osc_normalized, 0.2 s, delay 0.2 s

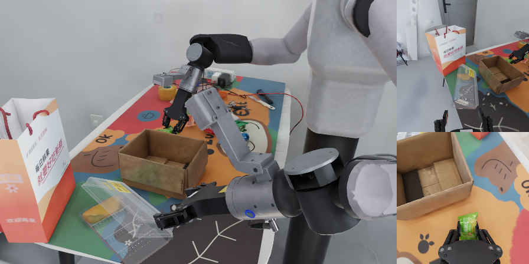R 458 -17 53, 23 51 -83, 91 -42 -1, 29. L 268 432 193, 77 -30 -56, -39 -92 -4, 70. Camera 117 814 570, 25 -83 -50, -96 -28 0

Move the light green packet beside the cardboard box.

[-0.001, 0.000, -0.070, 0.000, 0.000, 0.000, 0.31, 0.000, 0.000, 0.000, 0.000, 0.000, 0.000, -1.00]
